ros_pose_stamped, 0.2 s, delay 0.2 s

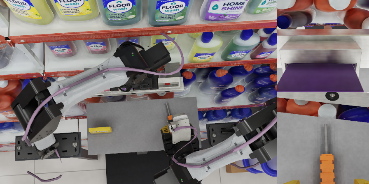R 30 -95 66, 74 12 -66, 17 -99 1, 40. L 169 22 110, 8 0 -100, 0 -100 0, 85. Camera -84 22 1116, 22 -1 -98, -6 -100 0
right_pose: {position: {x: 0.0295, y: -0.0947, z: 0.0663}, orientation: {x: -0.907, y: -0.079, z: -0.413, w: 0.029}}
right_gripper: {position: 0.0401}
left_pose: {position: {x: 0.1693, y: 0.0224, z: 0.1103}, orientation: {x: -0.999, y: 0.001, z: -0.038, w: 0.001}}
left_gripper: {position: 0.0853}

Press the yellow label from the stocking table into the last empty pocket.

right_pose: {position: {x: 0.0295, y: -0.0947, z: 0.0663}, orientation: {x: -0.906, y: -0.079, z: -0.414, w: 0.029}}
right_gripper: {position: 0.0403}
left_pose: {position: {x: 0.1328, y: 0.0565, z: 0.1281}, orientation: {x: -0.999, y: 0.003, z: -0.044, w: 0.005}}
left_gripper: {position: 0.0860}
